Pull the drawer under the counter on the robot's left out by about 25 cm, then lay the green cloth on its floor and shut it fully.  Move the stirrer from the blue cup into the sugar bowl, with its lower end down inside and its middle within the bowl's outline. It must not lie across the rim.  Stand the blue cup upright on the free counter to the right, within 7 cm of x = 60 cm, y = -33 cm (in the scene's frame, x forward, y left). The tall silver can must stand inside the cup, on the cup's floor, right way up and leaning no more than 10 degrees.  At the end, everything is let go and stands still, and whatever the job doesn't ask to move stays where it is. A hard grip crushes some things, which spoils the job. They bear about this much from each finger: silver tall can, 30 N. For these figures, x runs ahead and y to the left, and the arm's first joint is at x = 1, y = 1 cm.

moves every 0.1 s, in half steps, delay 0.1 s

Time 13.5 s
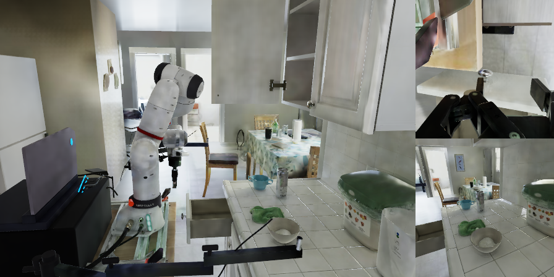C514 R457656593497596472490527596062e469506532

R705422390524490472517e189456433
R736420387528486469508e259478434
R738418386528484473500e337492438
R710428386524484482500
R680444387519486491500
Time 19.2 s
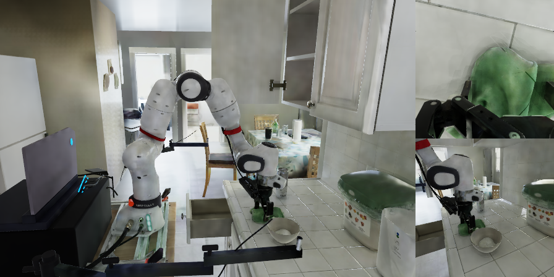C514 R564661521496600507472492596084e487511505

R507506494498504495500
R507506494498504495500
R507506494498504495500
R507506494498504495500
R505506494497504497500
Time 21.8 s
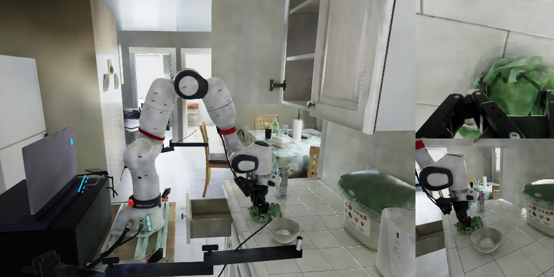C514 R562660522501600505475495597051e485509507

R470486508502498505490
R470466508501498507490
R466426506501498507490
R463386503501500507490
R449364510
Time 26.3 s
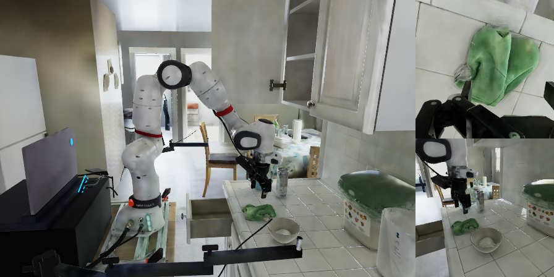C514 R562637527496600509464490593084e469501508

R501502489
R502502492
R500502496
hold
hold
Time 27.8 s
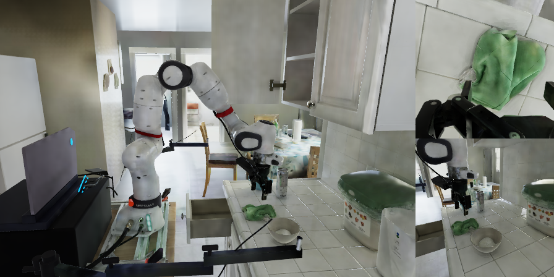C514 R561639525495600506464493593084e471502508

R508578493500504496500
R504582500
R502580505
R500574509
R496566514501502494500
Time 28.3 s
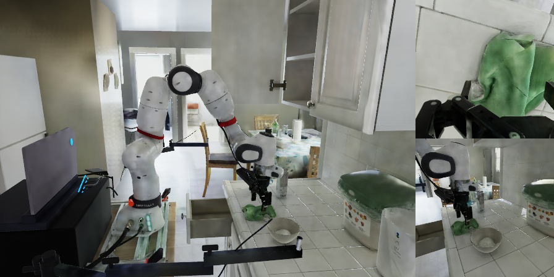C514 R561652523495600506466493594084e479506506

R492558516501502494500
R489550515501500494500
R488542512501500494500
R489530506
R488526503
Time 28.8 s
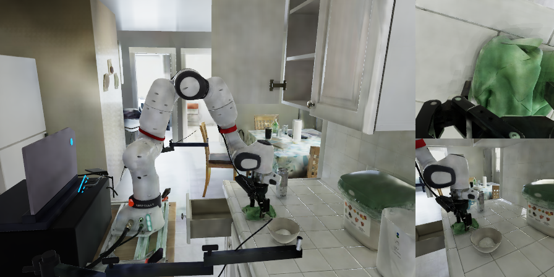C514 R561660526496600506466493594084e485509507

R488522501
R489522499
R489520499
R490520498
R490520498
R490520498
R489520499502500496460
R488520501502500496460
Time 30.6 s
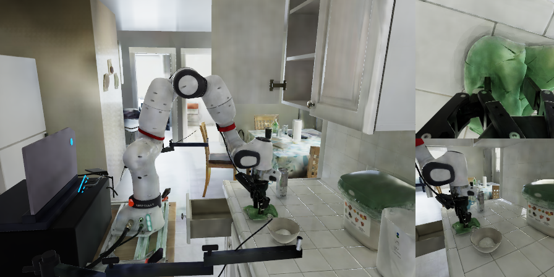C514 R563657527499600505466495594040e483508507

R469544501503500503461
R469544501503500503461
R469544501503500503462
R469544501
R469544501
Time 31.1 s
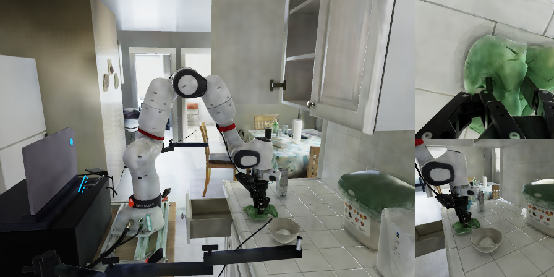C514 R563657527499600505466495594037e483508507

R469546501
R466548497502502505470e524516496
R464552497502502505475
R464552497502502505481
R465552495502502505485
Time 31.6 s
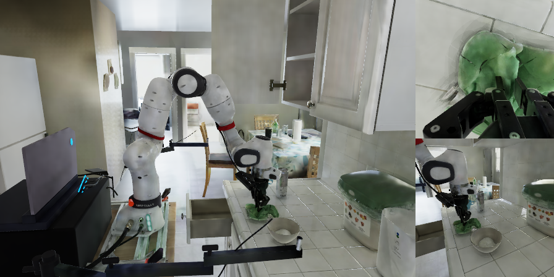C514 R563655528500600505466495594014e482508508

R465552495502500505486
R465552495502500505486
R465552495502500505490
R465552495502500505490
R465552495502500505490
R465552495502500505490
R471542495502500505540
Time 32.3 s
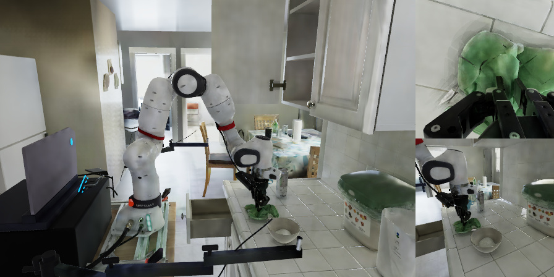C514 R563655528500600505466495594014e482508508

R478532496502500505540
R484522497502500505540
R487512499502500505540
R489490499502500505540
R492468498502500505540
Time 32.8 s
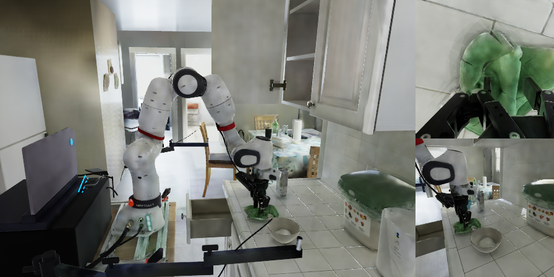C514 R563656528499600505466495594046e482508508

R501438487503500503533
R507414475502500501524
R505412471503500499515
R500422471505498498506
R492448483
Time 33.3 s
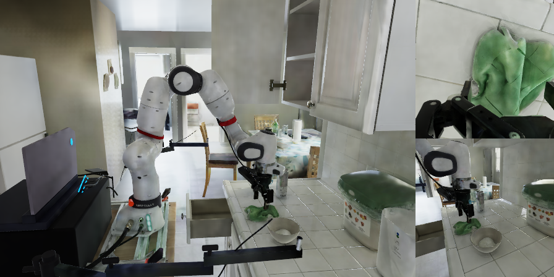C514 R565648524497600504467495594084e479505507

R488470492
R487486500
R485492504
R488492503
R488492501
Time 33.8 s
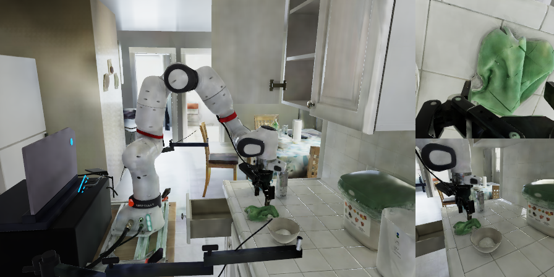C514 R565644523497600506467493594084e475504507

R492492498
R496494500
hold
hold
hold
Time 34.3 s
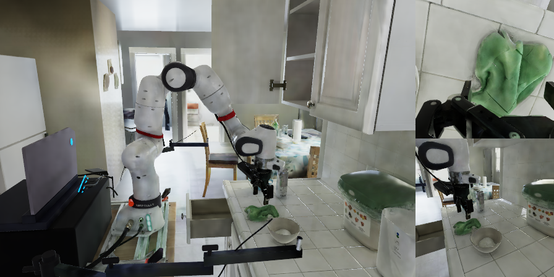C514 R563642523498600507466493594084e474503507

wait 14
R504520495500504500500
R506538492
R505558494
R510572493499504497500
R507574499
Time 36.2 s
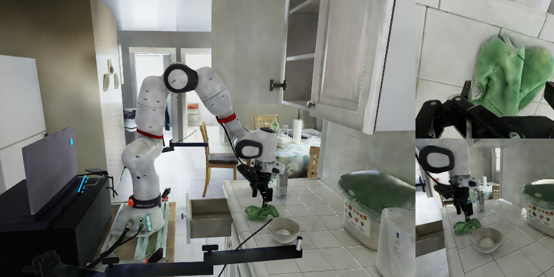C514 R562647522496600507467492594084e476504506

R505574503497502497500
R497566505495502496500
R492558507496500494500
R490548507496500494500
R487540505494500493500
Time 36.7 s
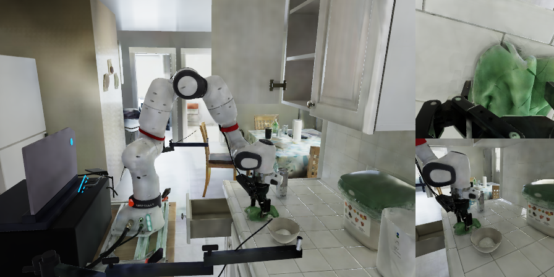C514 R561659524495600508468490594084e484509505

R491524500494500493500
R496514500494500493500
R501506498496500494500
R501504498496500494500
R502504496496500494500
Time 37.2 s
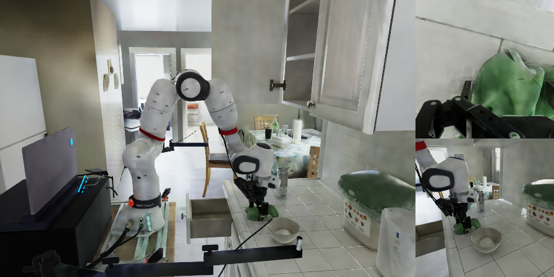C514 R559663524495600508468491594084e486510506

R502504496496500494500
hold
hold
hold
hold
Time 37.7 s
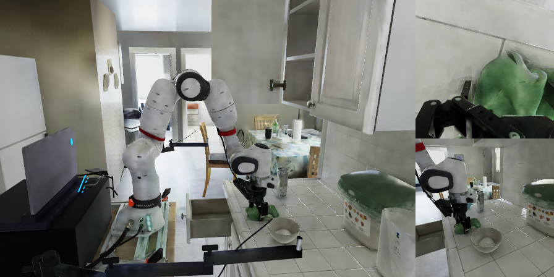C514 R559663524497600506468493595084e486510506

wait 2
R496496505
R493494510
R489492515500500500472
R488490516500500500472
R489488515500500500475
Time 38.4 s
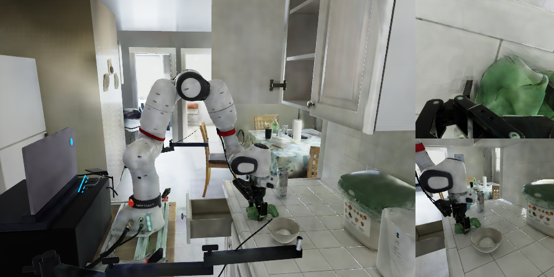C514 R559663525498600506468494595076e486510506

R485494508499500502485
R486500502501500503494
R487502499
R487502499
R487502499
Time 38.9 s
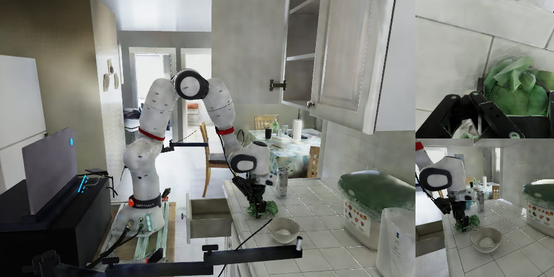C514 R559662527498600506468494595056e485509507

R487502499
R487502499
R489502499
R489502499
R489502499
R494500499501500503493
R496498500501500503493
R496494500501500503494
R495492496
R497482497
R497472497
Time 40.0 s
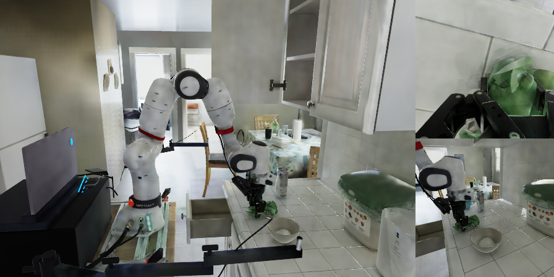C514 R559661527499600506468494594049e484509508

R496462498
R496454498
R497454501
R497458503
R496466505
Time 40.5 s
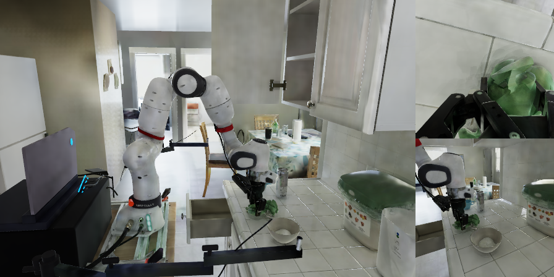C514 R559658526498600505468495595049e482508507

R497474505
R497480505
R498482504
R500482504
R500482504
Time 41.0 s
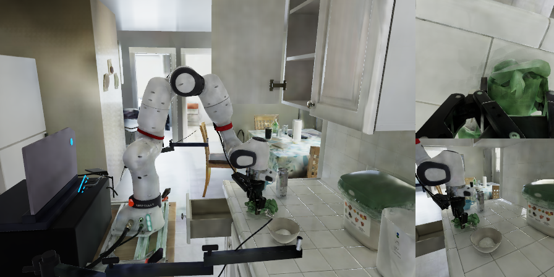C514 R558657526498600505468495595049e481507508

R502482505
R503486503
R504492502
R504498500
R504502500
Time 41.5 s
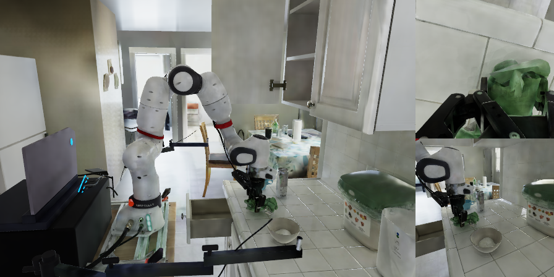C514 R558654527497600506468493595049e479505508

R504504500
R504504502
R502504501
R502506501
R502506501
R502506501
R502506501
R502504501
R502504501
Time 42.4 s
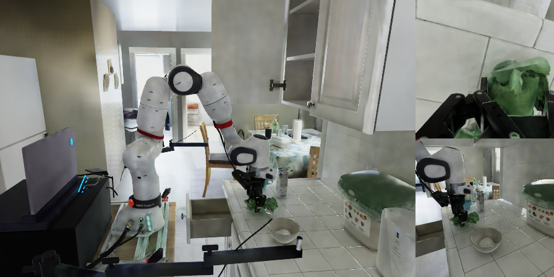C514 R558654527497600506468493594049e479506507

hold
hold
hold
hold
hold
R500500500498500499493
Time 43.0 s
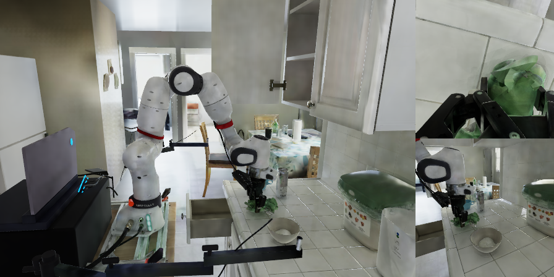C514 R558654527497600506468493594049e479506507

R500500500498500499493
R500500500498500499495
hold
hold
hold
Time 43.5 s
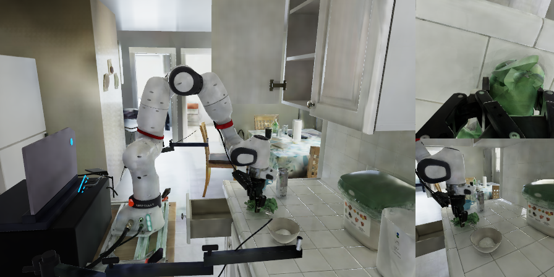C514 R558654527497600506468493594045e479506507

hold
hold
hold
hold
hold
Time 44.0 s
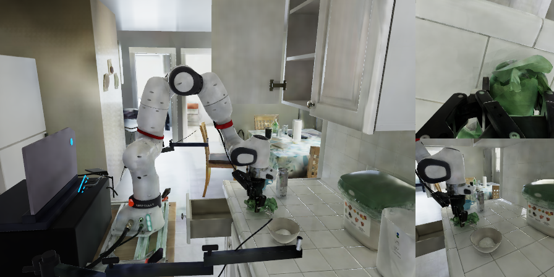C514 R558654527497600506467493594045e479506508

hold
hold
hold
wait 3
R497478505501500498491
R493458510501500498491
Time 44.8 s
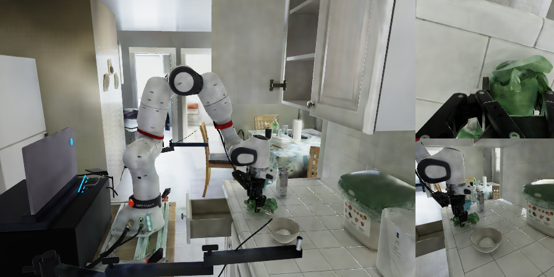C514 R558654527497600505468494595045e479505508

R478428527501500498491
R460404543498500499490
R423408575495502502490
R394422596490504502490
R365448616487506500490
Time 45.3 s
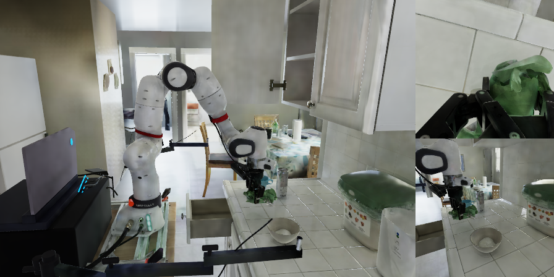C514 R556645534500600504468496595045e471502510

R346468623482506501490
R338484617480504500490
R337490609480504500490
R338498601485504500490
R342504594487504499490
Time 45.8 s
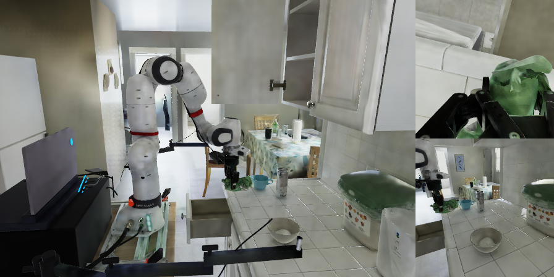C514 R531641561501600496470504595045e455497518

R345514587489502499490
R349524582492502498490
R375552565494502499490
R400576553
R437610532
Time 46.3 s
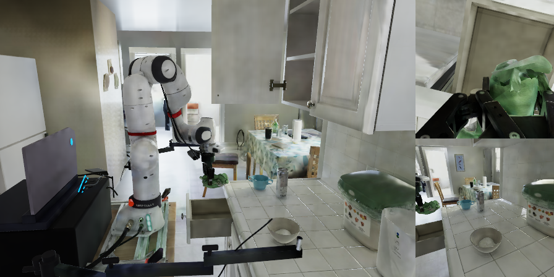C514 R503646579503600491471510595045e450498522

R459638523502502505490
R475658515504504511490
R485668513505504513490
R495668515503504512490
R499666517500504509490
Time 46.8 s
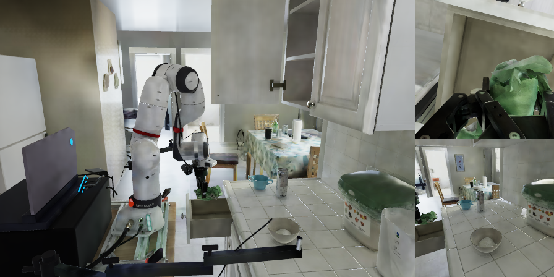C514 R496668580504600491470510595045e472506530

R502646519499504506490
R505628518
R509610518
R511600514
R512584512e517574568
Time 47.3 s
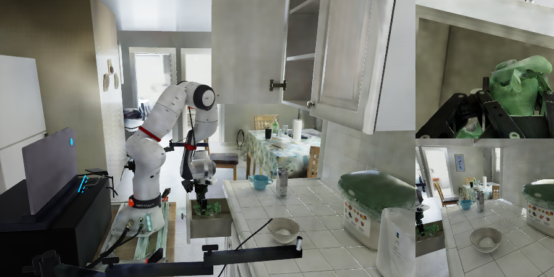C514 R495691581501600491471509595044e488524545

R510570511e511564558
R508548510
R508528510
R507514508
R509508504
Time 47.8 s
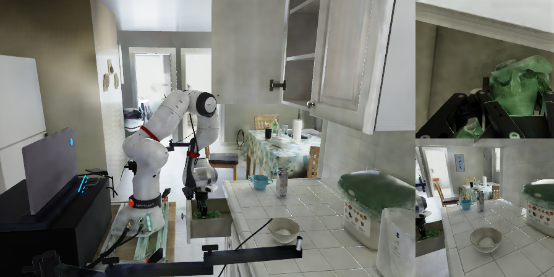C514 R496701582501600491471509595044e489533553

R507506503
R508506502
R505506503
R504504502
hold
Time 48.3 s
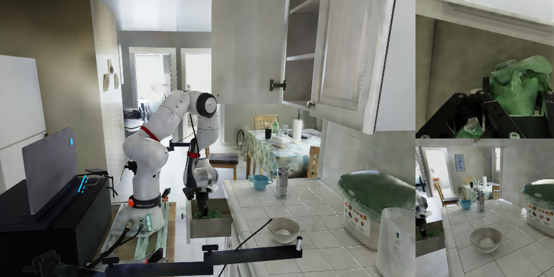C514 R497701582501600491471509595044e490533553

hold
hold
hold
hold
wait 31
R499500497498500499531
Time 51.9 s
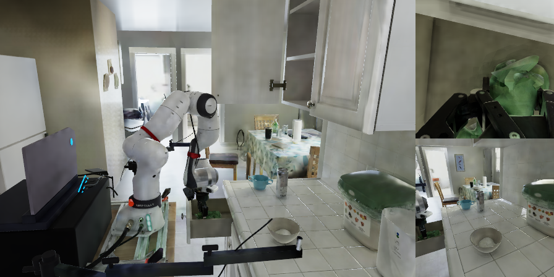C514 R497702583501600491472509595044e490534553

R499500497498500499530
R499500497498500499529
R501500498498500499520
R503500499498500499511
hold
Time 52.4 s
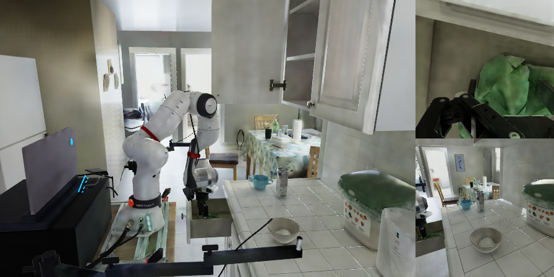C514 R496702582501600491472509596074e490534553

hold
hold
hold
hold
hold
